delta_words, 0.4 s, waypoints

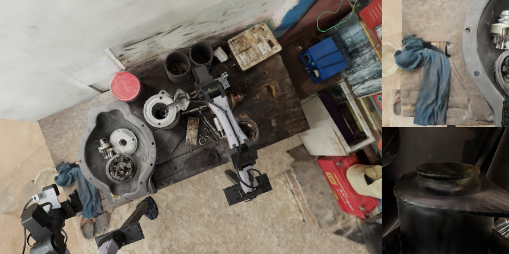R 55 1289 222, -5 98 18, 48 18 -86, 52. L -454 1082 -196, -17 88 45, 94 1 34, 93. Camera 1404, 0 100 5, 100 0 0

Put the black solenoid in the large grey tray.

R right 16 up 73 near 36 tipaway 4 ccw 4 tipleft 4 close 41 L right 0 open 1
